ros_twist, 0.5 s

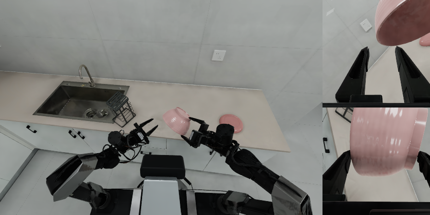R 251 -104 349, 65 72 -25, 65 -37 66, 82. L 276 51 342, 59 -78 20, -58 -58 -57, 33. Camera -97 -12 903, 64 4 -76, 4 -100 -2

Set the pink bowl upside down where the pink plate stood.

right_twist: {linear: {x: 0.208, y: -0.162, z: -0.081}, angular: {x: -0.32, y: -0.12, z: -0.58}}
right_gripper: {position: 0.042}
left_twist: {linear: {x: -0.048, y: 0.127, z: -0.060}, angular: {x: 0.01, y: 0.02, z: 0.00}}
left_gripper: {position: 0.035}
